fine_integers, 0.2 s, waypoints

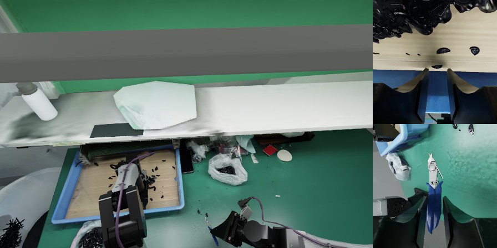R 101 -12 99, 54 65 -54, -19 -53 -83, 23. L 255 287 36, -13 0 -99, 3 -100 0, 26. Camera -29 120 866, 67 -9 -73, -14 -99 0
10099,-1207,9892,-21155,5469,-5131,2331,25549,28712,3639,31346,394,-1976,2630

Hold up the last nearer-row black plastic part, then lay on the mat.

10100,-1206,9894,-21152,5486,-5123,0,25523,28817,2558,31331,574,-1809,2724
